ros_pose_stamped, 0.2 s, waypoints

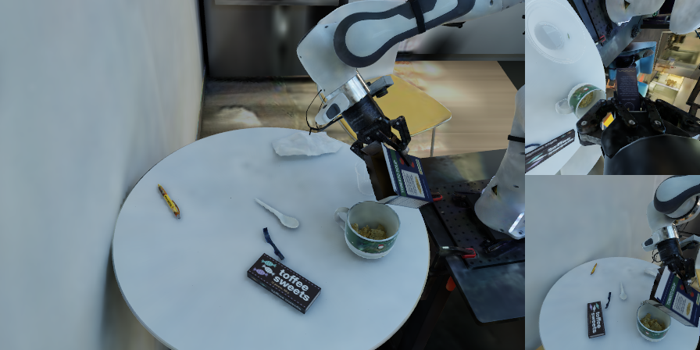R 401 65 192, -51 56 -65, -59 32 74, 44. Camera 847 787 922, -14 -71 -69, -98 18 1
pose: {position: {x: 0.4005, y: 0.0652, z: 0.1925}, orientation: {x: 0.421, y: -0.806, z: -0.402, w: 0.105}}
gripper: {position: 0.0439}

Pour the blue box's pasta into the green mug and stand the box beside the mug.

pose: {position: {x: 0.3838, y: 0.0511, z: 0.1582}, orientation: {x: 0.556, y: -0.737, z: -0.381, w: -0.044}}
gripper: {position: 0.0040}
